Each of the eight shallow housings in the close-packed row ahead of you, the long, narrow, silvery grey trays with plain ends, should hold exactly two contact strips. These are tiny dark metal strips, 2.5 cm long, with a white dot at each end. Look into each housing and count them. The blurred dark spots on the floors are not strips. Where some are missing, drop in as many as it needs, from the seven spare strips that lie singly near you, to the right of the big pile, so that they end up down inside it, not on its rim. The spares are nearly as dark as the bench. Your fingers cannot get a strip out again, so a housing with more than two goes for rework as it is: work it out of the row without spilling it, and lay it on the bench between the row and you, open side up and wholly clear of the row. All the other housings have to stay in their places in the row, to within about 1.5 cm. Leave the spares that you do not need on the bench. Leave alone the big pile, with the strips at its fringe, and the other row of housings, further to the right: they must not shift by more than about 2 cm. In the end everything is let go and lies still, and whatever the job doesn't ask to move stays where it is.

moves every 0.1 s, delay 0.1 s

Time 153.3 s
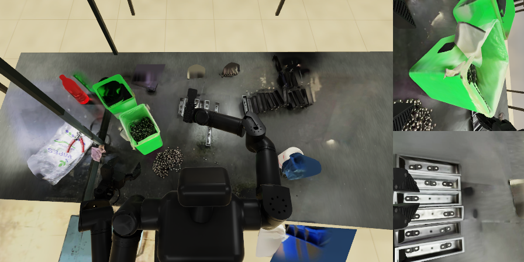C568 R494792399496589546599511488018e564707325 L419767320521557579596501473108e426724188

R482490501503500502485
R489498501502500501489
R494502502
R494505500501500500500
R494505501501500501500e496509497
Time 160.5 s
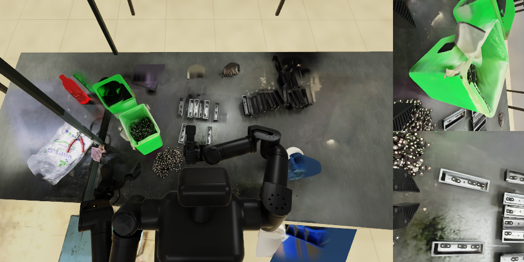C568 R495783335493595532600507501018e582714319 L419767320521557579596501473108e426724188

R521504471493494498507e517480503
R522503475494494497506
R521506474494495497500
R520508472493495498500
R520509471493495498500e512485500
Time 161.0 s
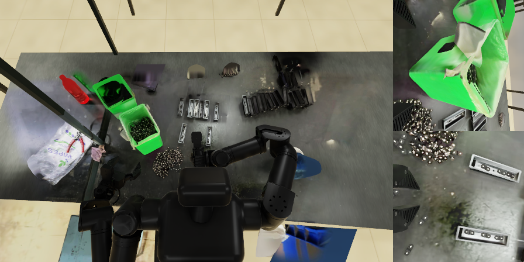C568 R505785321495598520599504510026e590709319 L419767320521557579596501473108e426724188

R518510475494495498500e508483502
R516508483496495497500
R513508485495496498500
R509507487496497499500
R508505490497498499500e499488504
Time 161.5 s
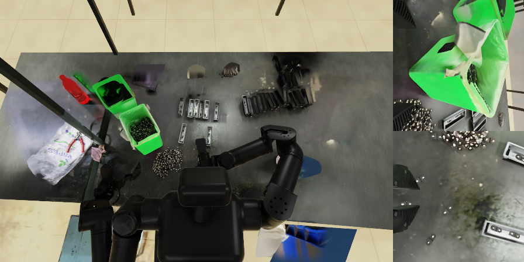C568 R512789311496599510599502517026e595705318 L419767320521557579596501473108e426724188

R505505491497497499500e496485506
R505504496498497498500
R504504495497497498500
R503504495496497498500
R503504496497497499500e496491504
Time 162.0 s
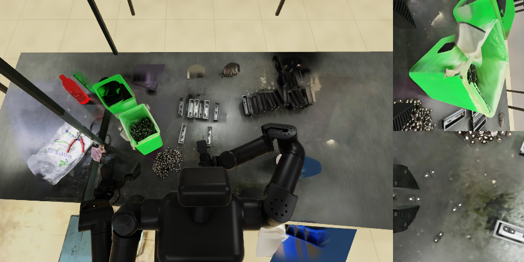C568 R516792306499600503598501521026e595701319 L419767320521557579596501473108e426724188

R502504497497498499500e496490505
R503502498
hold
hold
hold
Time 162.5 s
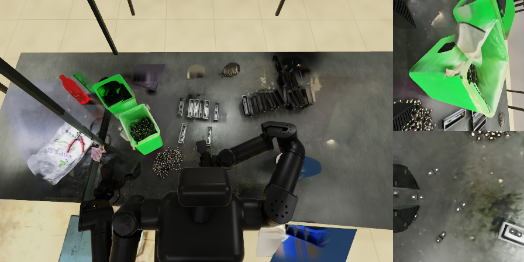C568 R517794305500600500597500523026e594699320 L419767320521557579596501473108e426724188

hold
R499508500500502500500
R498515501500505500500
R500516500500503500500
R500513498
R500507499
R500503498
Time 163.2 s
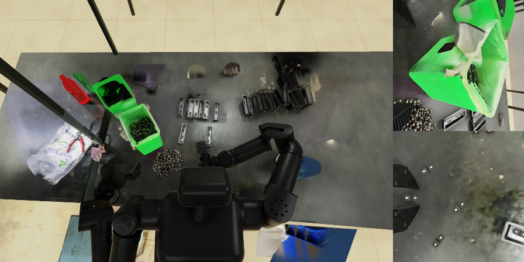C568 R517799306500600501598500520026e593702320 L419767320521557579596501473108e426724188

R500501499500500500474
R500501499499500500474
R500501499499500500483
R500501499500501500493
R500501499500501500493
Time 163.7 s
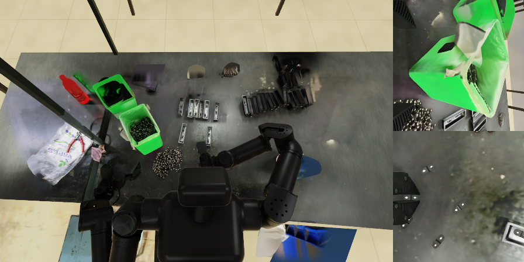C568 R517799306500600500598500520009e593702320 L419767320521557579596501473108e426724188

R500501499500500500493
R500496498
R500491498
R499483500
R499478502e502483503
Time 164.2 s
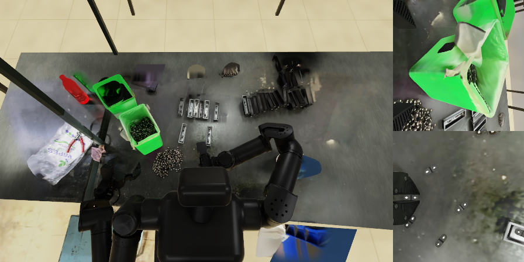C568 R517797305500600500598500520009e593701320 L419767320521557579596501473108e426724188

R499485503e501487502
R500495503
hold
hold
R496495514503502501493
R491490528506504502493
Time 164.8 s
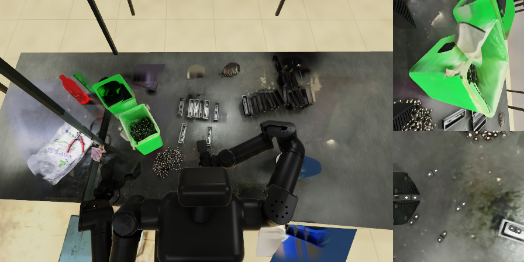C568 R516792306500600501598500519009e593697321 L419767320521557579596501473108e426724188

R492491525505504502493
R492493524504503502493
R489493530505503502493
R487491536505503502493
R491494523503502502493
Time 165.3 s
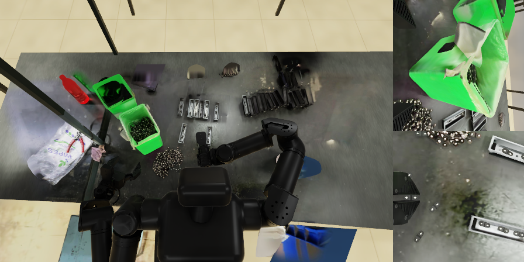C568 R513789318497600508599502514009e593695321 L419767320521557579596501473108e426724188

R491495525504502502493
R489495531505502502493
R487494537506503502493
R491496524503502501493
R492497524503502501493
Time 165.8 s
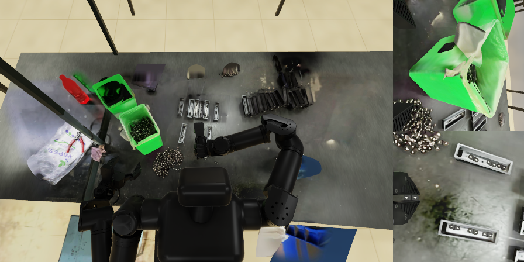C568 R507787333494599516599504509009e590693323 L419767320521557579596501473108e426724188

R490497531505503502493
R488496537506503502493
R492497523503502501493
R492497524503502502493
R490498531504503502493
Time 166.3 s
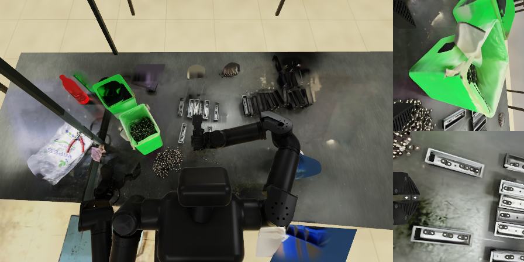C568 R503786347493597523600506506009e586692324 L419767320521557579596501473108e426724188

R490498537505503502493
R492498524504502501493e494507501
R494499524504502501493e495509500
R491503528503502502493
R492502535504503502493
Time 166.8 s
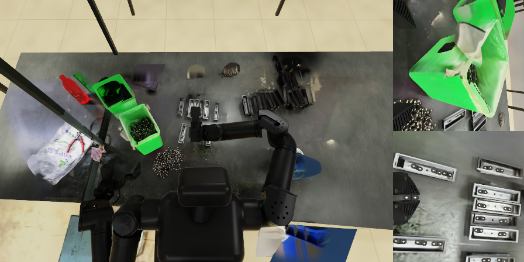C568 R499785362491595530600508502009e582694325 L419767320521557579596501473108e426724188

R494500523503502502493
R495502523503502501493
R494504530504503502493
R494504536505504502493e488512501
R497503522503502501493e493511500
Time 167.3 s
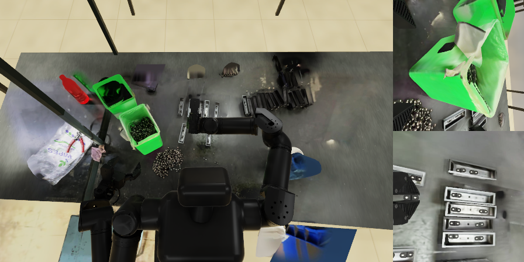C568 R497786377490592538599512498009e577695326 L419767320521557579596501473108e426724188

R496504521502502501493
R496505530504503502493
R496505536505504502493
R498505521503502501493
R500505518503502501493e493512498
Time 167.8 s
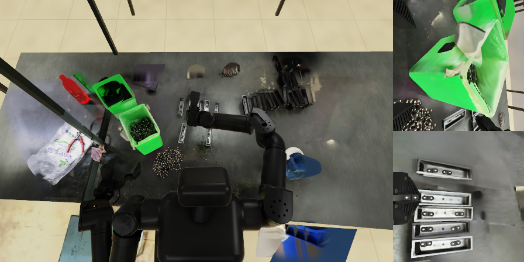C568 R495787391489589544599515494009e572698326 L419767320521557579596501473108e426724188

R500506521503502501493e492514498
R499506521502503502493
R498505517502502501493
R500504514502501501493
R500504510502501501493
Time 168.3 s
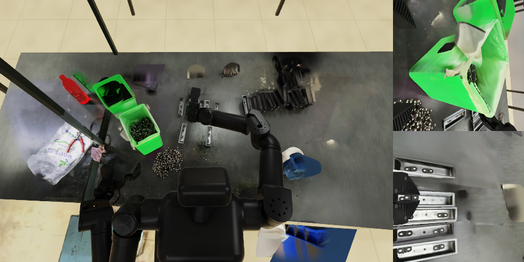C568 R495789402489586549598517492009e568702326 L419767320521557579596501473108e426724188

R501504508502502501493
R500504506502502501493
R500503506502502501493
R500503506502501501493
R500504506502501500493e498511497
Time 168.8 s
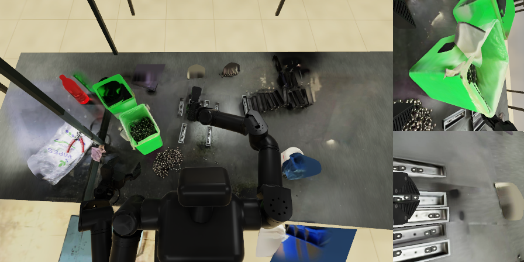C568 R495790406489584553598519490009e567704326 L419767320521557579596501473108e426724188

R501504504e498511497
R498504499
hold
hold
hold
